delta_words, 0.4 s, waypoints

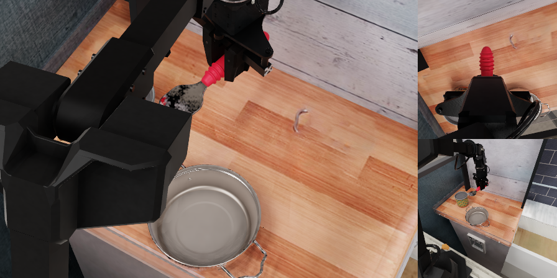R 19 526 421, -1 100 0, 68 1 -73, 18. Camera 624, 0 85 53, 100 0 0

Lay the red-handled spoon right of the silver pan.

R right 15 down 2 near 34 tipnear 1 cw 27 close 18
